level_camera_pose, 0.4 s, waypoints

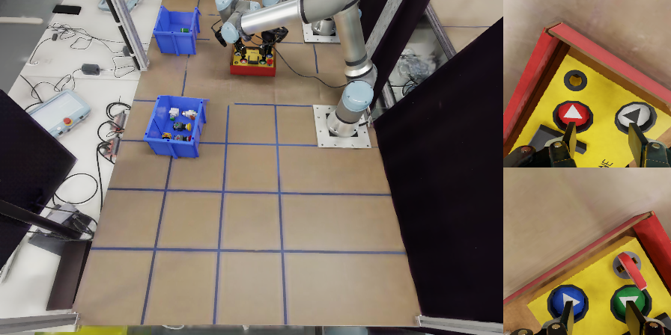R 112 952 1180, 1 100 0, -56 1 -83, 51. L -26 950 1184, 24 96 12, -50 1 87, 51. Camera 1020, 3 89 46, 100 -3 0
R528738545501600500444501417051 L494737546524596512450501587051

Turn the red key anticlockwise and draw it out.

R528725545501600500444500417026 L493721546523597512450501587044
